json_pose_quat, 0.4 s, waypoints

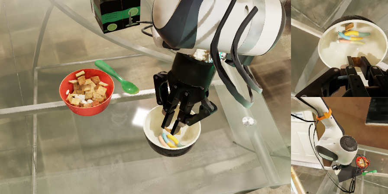R 386 -93 81, 18 28 -94, -90 43 -5, 19. Camera 279 406 721, 21 -64 -74, -95 -31 0
{"arm": {"position": [0.386, -0.093, 0.081], "rotation": [0.155, -0.531, 0.830, 0.072], "gripper": 0.019}}

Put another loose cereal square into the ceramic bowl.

{"arm": {"position": [0.400, -0.091, 0.043], "rotation": [0.177, -0.471, 0.859, 0.096]}}
